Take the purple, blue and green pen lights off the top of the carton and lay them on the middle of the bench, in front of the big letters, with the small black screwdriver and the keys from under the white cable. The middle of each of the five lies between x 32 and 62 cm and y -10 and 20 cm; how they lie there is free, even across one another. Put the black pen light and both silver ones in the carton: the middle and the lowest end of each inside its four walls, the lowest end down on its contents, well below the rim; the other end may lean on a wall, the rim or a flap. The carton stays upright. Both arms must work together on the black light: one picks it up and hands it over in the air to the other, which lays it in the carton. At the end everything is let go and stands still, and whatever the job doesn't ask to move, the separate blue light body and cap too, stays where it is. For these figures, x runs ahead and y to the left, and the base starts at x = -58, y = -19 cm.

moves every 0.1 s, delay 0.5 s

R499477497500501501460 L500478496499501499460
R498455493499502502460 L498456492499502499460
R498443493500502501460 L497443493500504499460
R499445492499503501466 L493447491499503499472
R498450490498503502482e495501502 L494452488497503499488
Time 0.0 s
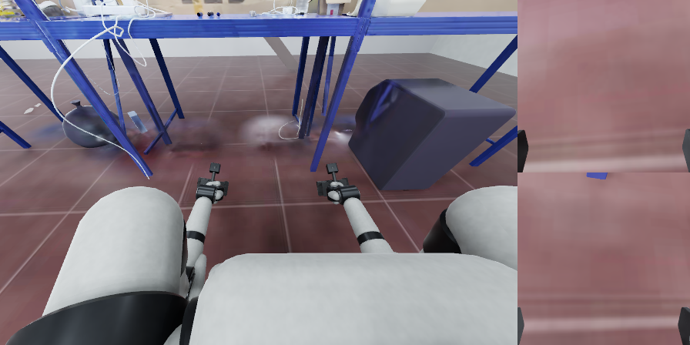C546 R586660381515567573598479500089e574605264 L443659381486567573597522498089e453605265

R498449491498502502495e493500506 L497451489498503498500
R496446493499502502500 L496447491499503498500
R494445494499502503500 L496443493500503499500
R496441495500502502500 L496443493499503499500
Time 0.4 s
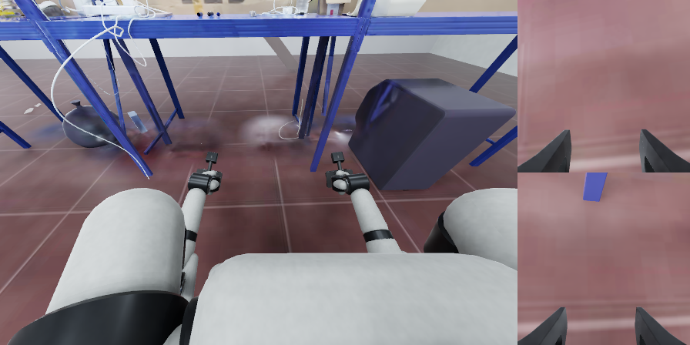C546 R585641379515566573598481497033e575606262 L444641380490567573598521494034e449604263

R496442495500502502500 L496444493499503499500
R496442494500502502500 L496443494500503499500
R498444496504500502500 L497443493500504499500
R500463495500501501500 L497463495
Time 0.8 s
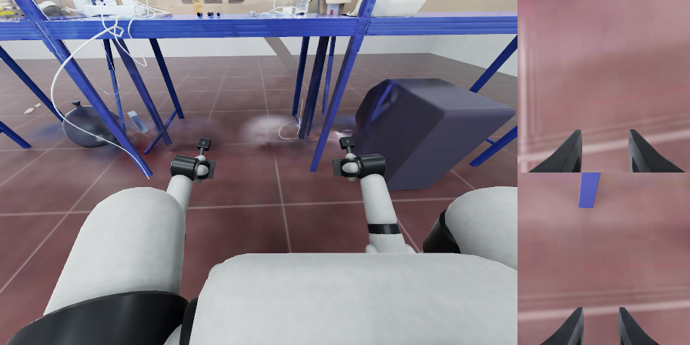C546 R585620374516569571598483494020e574605265 L443621375495570571598518489026e442601263

R501483496496502500500 L497480500
R496473496499500501500 L498472496499501499500
R498476495496502501500 L497477495e492466493
R499464495502500500500 L496459495499501499500e488459498
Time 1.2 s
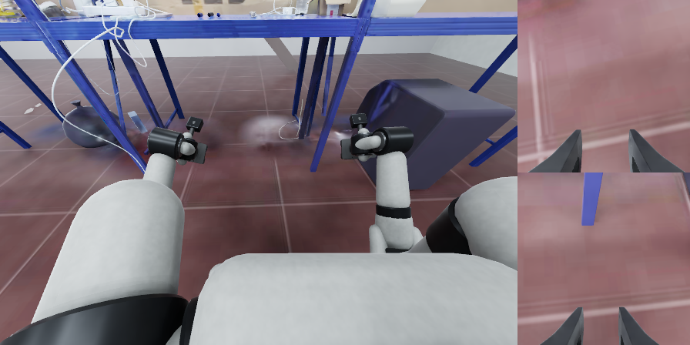C546 R583598373515568572599487491020e575600272 L443600371500572570597516484026e437594267

R499475495499501501500 L495469497
R497485495495502501500 L492482499
R498475495499501501500 L496471496500500500500
R498478495498501501500 L496477495
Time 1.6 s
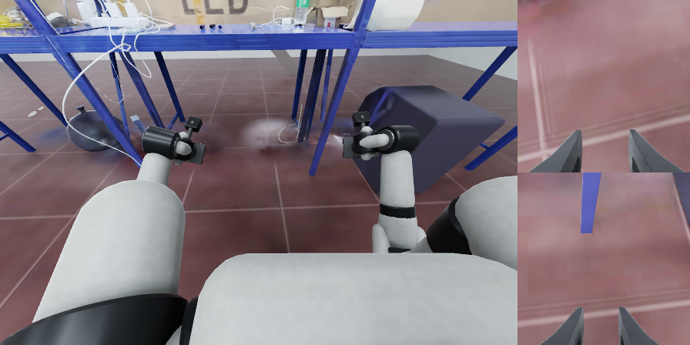C546 R582597371515567573599487491020e575601271 L441601367502572569597514482026e433594264

R497484496495501501500 L496482499e493466490
R498473496499500501500 L497470497500501499500e489460493
R498476494496502501500 L495476495
R498464495501500501500 L494459496500501500500
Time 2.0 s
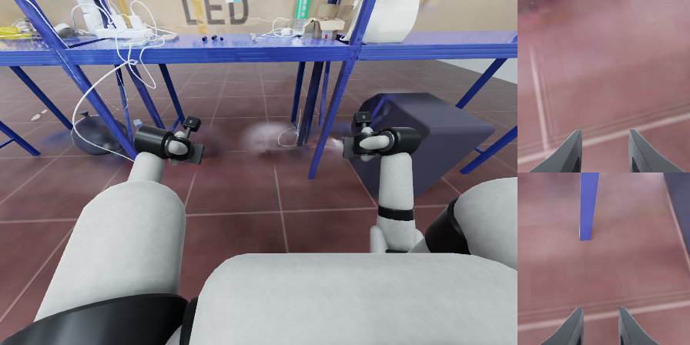C546 R584596369517567573599488488020e576599269 L443599366505573569597513479026e432590262

R498475495498501501500 L495469497
R498485495494502501500 L497482498
R498475495498501501500 L498471496499501499500
R497477495498501501500 L497476495e490460493
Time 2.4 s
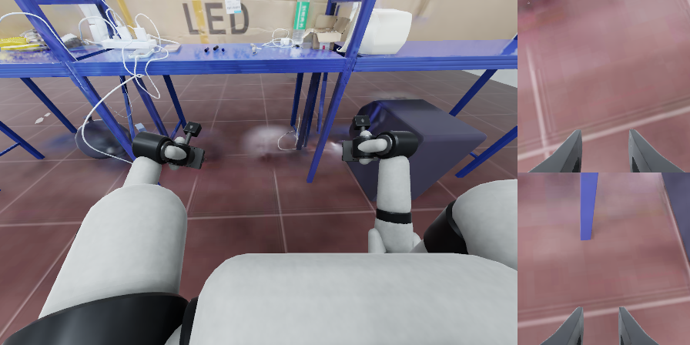C547 R583597369516567572599489488020e574600269 L442601365507573568597511478026e429588260

R497483496495501501500 L496482499e490461491
R499474495499501501500 L494470497500500501500
R498478494498501501500 L496477494
R497484496496501501500 L496483499
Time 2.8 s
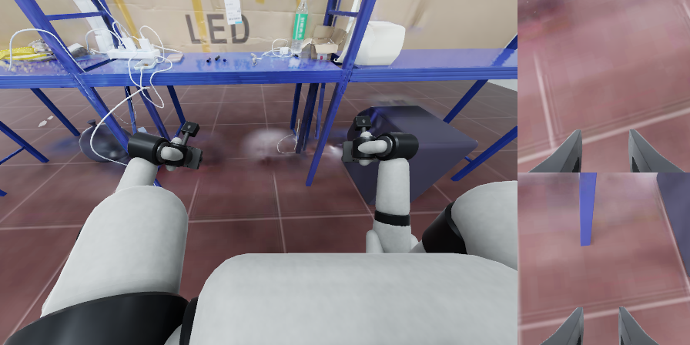C546 R584599368517567572599490486020e574603269 L442602365507572569597512477026e429589259

R499474495498501501500 L498470497500501499500
R498477494496501501500 L497476495e493461493
R497463495501501500500 L496460495499502499500e489456496
R498474495498501501500 L496470496
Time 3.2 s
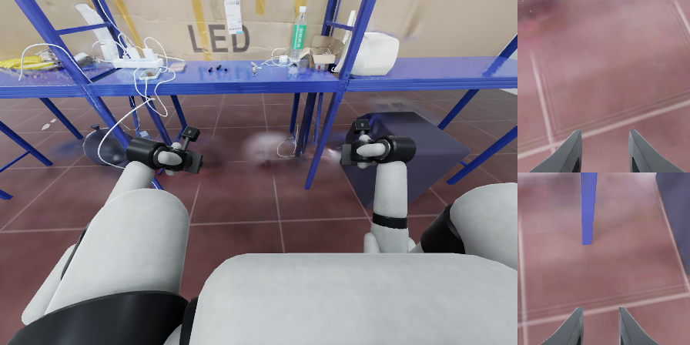C546 R584603370516568571599491487020e574604270 L444607364509574567597510476026e428588257

R498485495494501501500 L495484499
R498475495498501501500 L498473495499501499500
R497477494498501501500 L497476495
R497484496496501501500 L496481500
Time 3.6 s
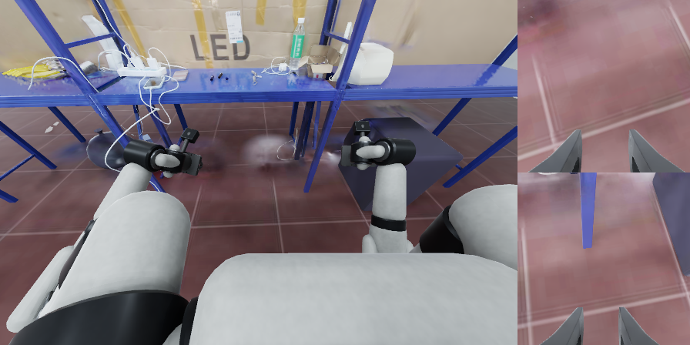C547 R581603364517568571598492485020e569605265 L440607360511574566596509473026e422587252

R499474495498501501500 L499471497500501500500e494461495
R497477494496502501500 L497476495e494461493
R497463495502501501500 L494459496500501500500
R497474495498501501500 L495469497
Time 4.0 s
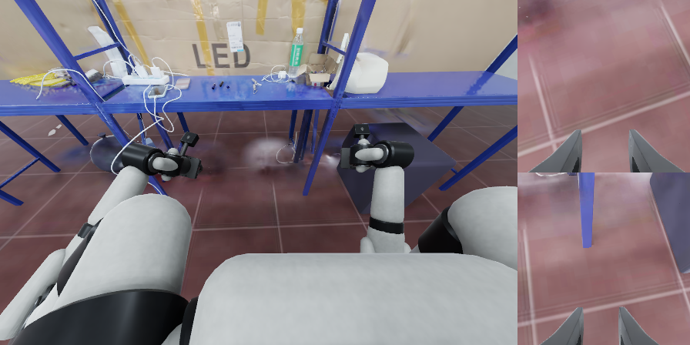C546 R586602364518569570598493482020e571604265 L444607361514575565595508470026e423583253

R497485495494501501500 L497483499
R498475495498501501500 L500474495499502499500
R497476494495501502500 L497475495
R498462494502501501500 L496458496500501500500
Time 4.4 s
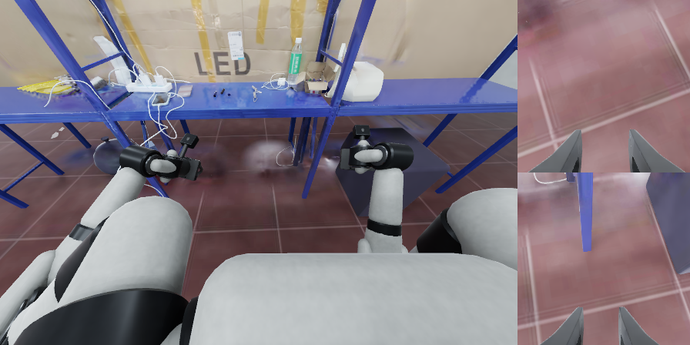C546 R581607362518569570598493481020e566608263 L441612357516575564595506469026e418584249

R498473495498501501500 L499471496
R498485495494501501500 L498483499e497464494
R499475495498501501500 L499473496499502499500e495461494
R498476495498501501500 L495475495
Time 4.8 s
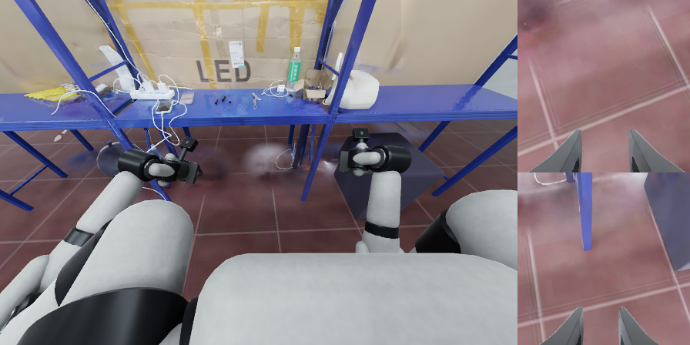C546 R582604363519570569598494480020e565604264 L440609358517575563594506467026e418579250

R497483496495501501500 L496481500
R498474495498501501500 L499471496500501499500
R497475494496501502500 L497475495
R497463495501501501500 L496459496500502500500
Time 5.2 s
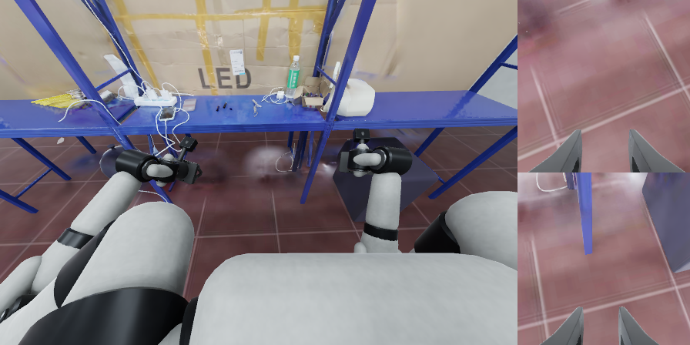C546 R583605363520570569597495477020e563606265 L442611360520575562593504464026e416578252

R498474495498501501500 L499472495
R498484495494501501500 L498483499
R498474495498501501500 L499473495499501499500
R497476494495501502500 L496474495
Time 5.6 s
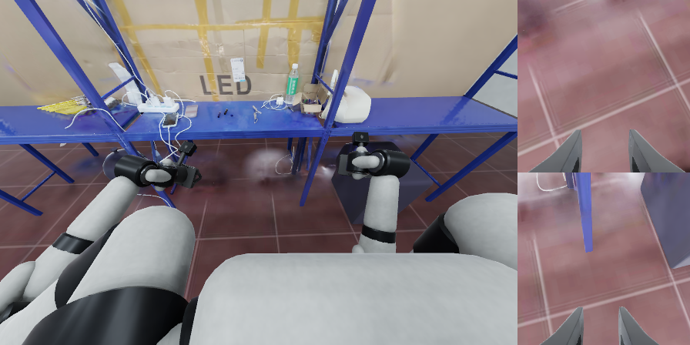C546 R581607360519570568597496477020e562606262 L440613356521576562593503464026e415578247

R497463494501501501500 L496458496500502500500e495458497
R498474495498501501500 L500472496e496460496
R497484495494501502500 L499483499
R497474495498501501500 L499472496499501499500
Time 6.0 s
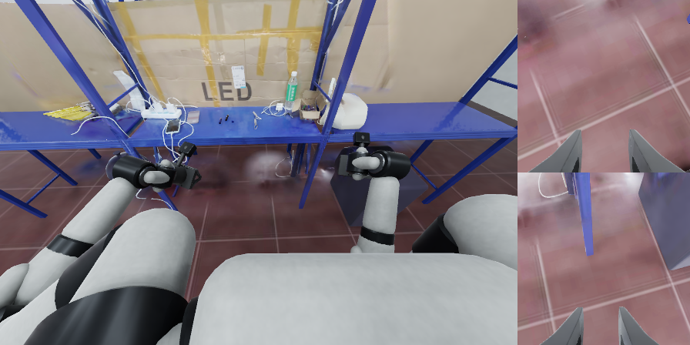C546 R580607358519571568597497476020e561606260 L440614352523576561593502462026e415576243

R497476495497501501500 L494473496
R498483496495500501500 L496482500
R497474495498501501500 L499472496499502500500
R497474495496501502500 L496474495
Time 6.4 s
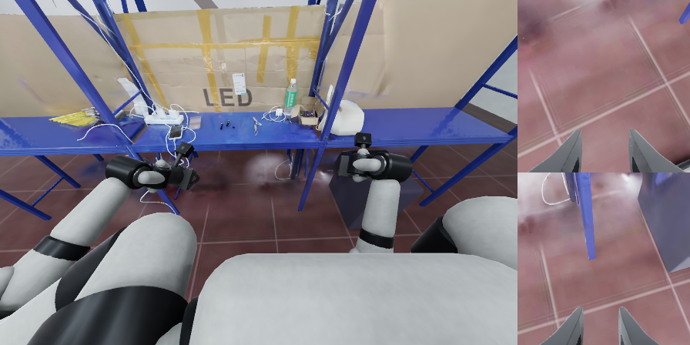C547 R580608354520570568597498474020e558608256 L439615349525576560591502459026e412575240

R497463495501501501500 L496458497501501500500
R497474495498501501500 L499472496
R497484495495500502500 L499483499e498464498
R497496497494500502500 L500495499e498474499
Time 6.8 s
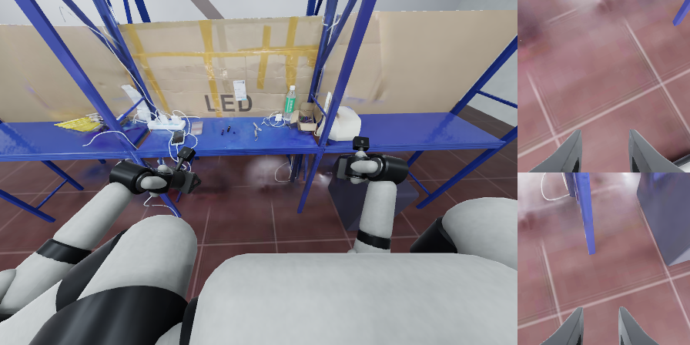C545 R582610359519572566596499473020e559607261 L442618353527577559591500459026e415574244

R498499497496500501500 L495495499
R499501497 L497497500
R499503497 L497499500
R499503497 L498499501
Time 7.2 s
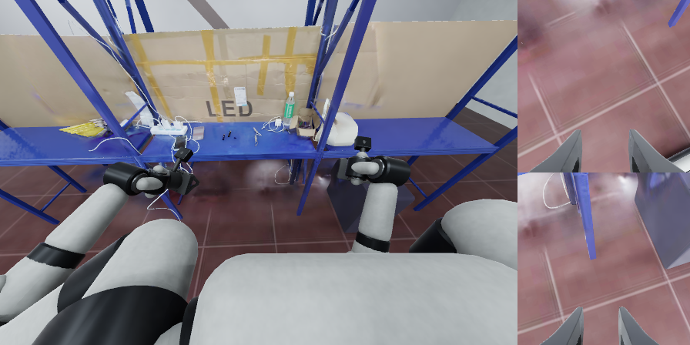C546 R581610354520571567596500471020e557609257 L440618348528576558590500457026e414575239

R499502498 L498498502
L498498501
L499498501
L499498501
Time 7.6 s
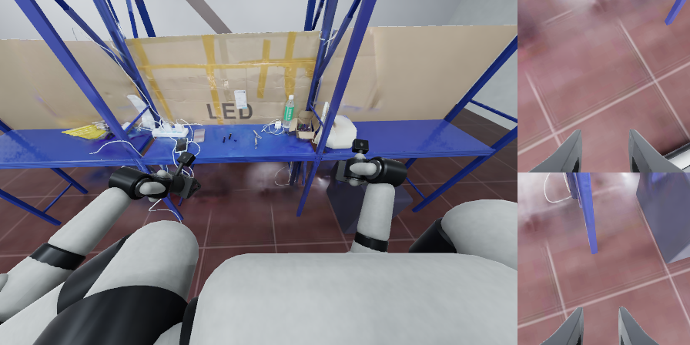C547 R579614353519573565596500472020e556610256 L439623347528577557590499457026e413575238

hold
hold
hold
hold
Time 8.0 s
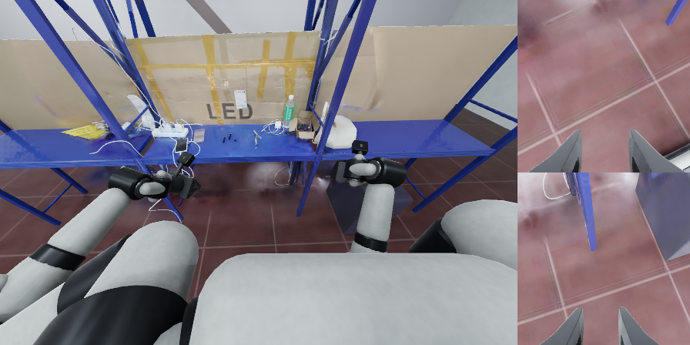C547 R580615353519574564596500472020e556610256 L439623347528577558590499457026e412575238

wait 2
B505502499
B509504499
B514505498
B517507498
B518507498
B518508498
B517508498
B517508498
B517508498
B517507498
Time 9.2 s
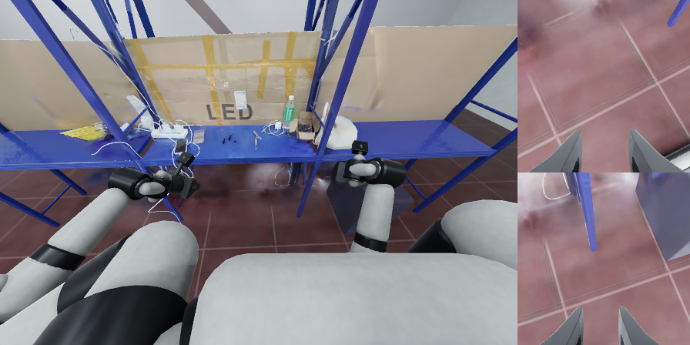C546 R580614356518574564596500473020e557608259 L439621349527577558591499458026e414573239

B518507498
B518507498
B518508498
B517508497
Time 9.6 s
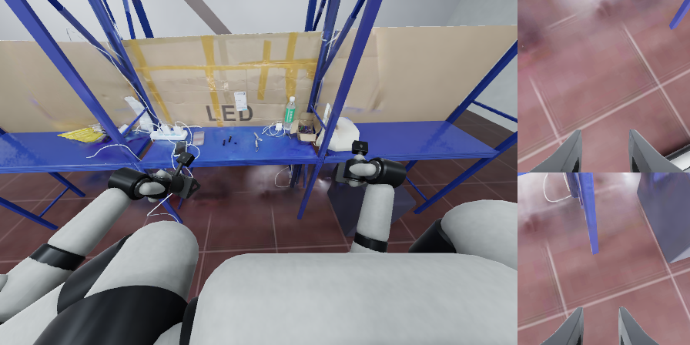C546 R579616357519574564596500471020e555610261 L438623352528577558590499457026e412575243

B517508498
B517508498
B517507498
B518507498
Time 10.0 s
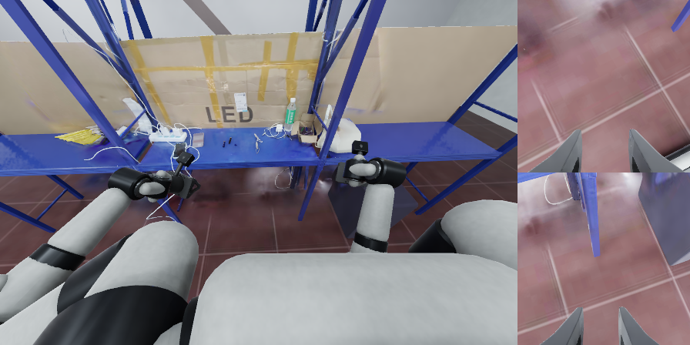C546 R577613354519574564596500472020e553608258 L436620349528577558591499458026e410572239

B518507498
B518508498
B517508498
B517508497
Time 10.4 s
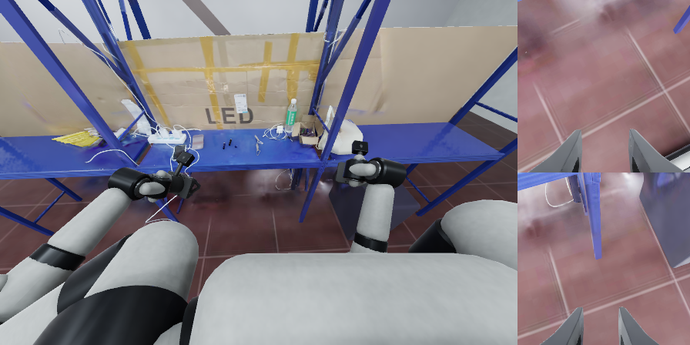C546 R580613356519574564596500472020e556608259 L439620351528577558590499457026e413573241

B517508497
B517507498
B518507498
B518507498
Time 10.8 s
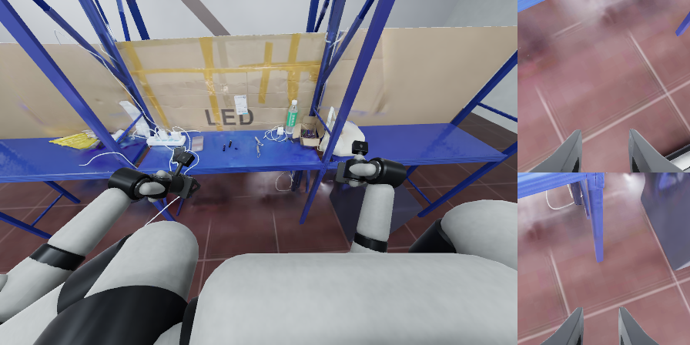C546 R582614357519574564596500471020e558609261 L441621353528577558590499457026e414573244

B518508498
B518508498
B517508497
B517508498
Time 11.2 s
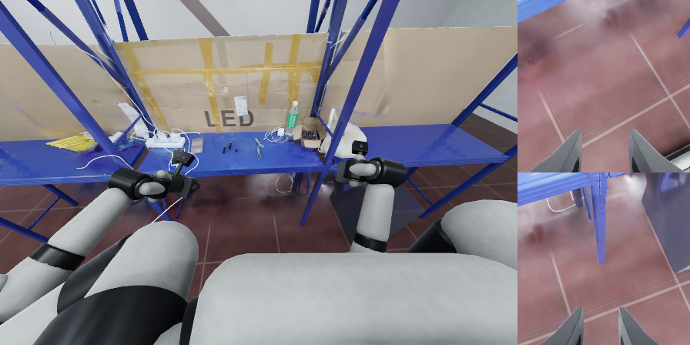C546 R582617360519574564596500471020e557612264 L441624355528577558590499457026e414577246

B517508498
B517508498
B518507497
B518507498
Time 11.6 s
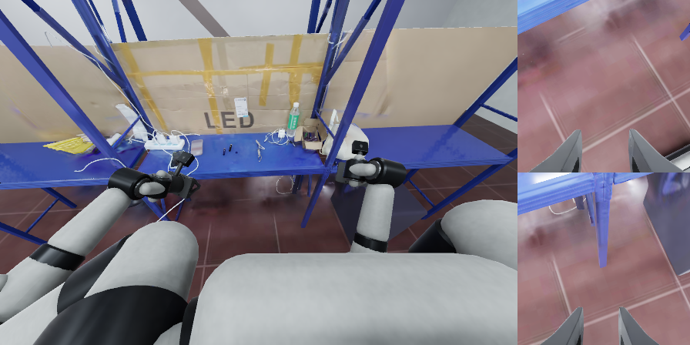C546 R586614357520574564595500470020e560609261 L445621354529577557590499456026e417574245

B518507498
B517508498
B517508498
B517508497
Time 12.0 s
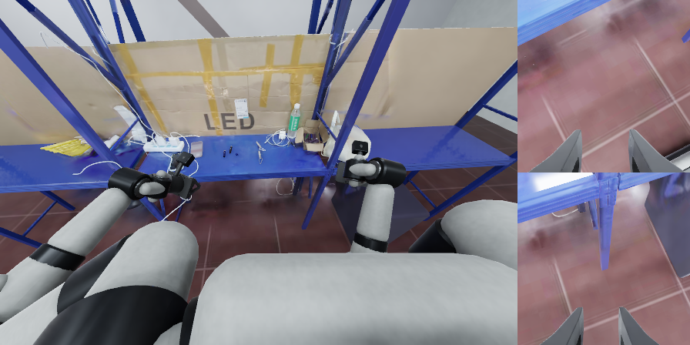C546 R579615355519574564596500472020e556610258 L438622349528577558591499458026e413575240

B517508498
B518507498
B518507498
B518507498
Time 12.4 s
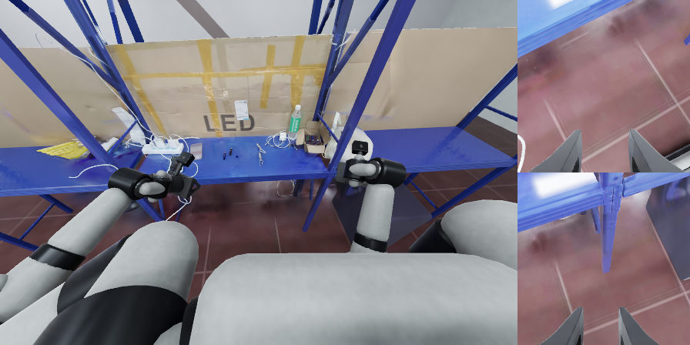C545 R579614357519574564596500472020e555608260 L438621352528577558590499457026e412573242

B517508498
B517508497
B517508498
B517508498
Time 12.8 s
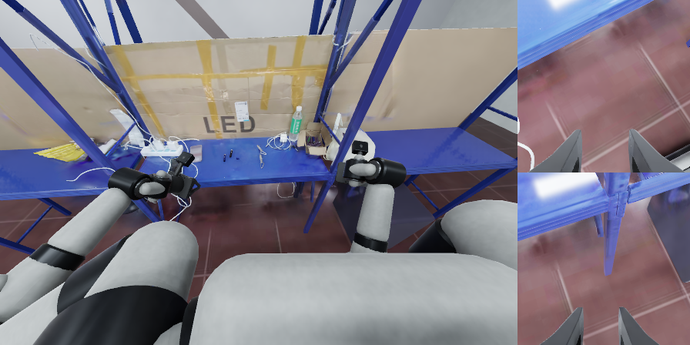C546 R581616358520574564596500471020e555611261 L440623354528577558590499457026e412576245

B518508498
B518508498
B518507497
B517507497
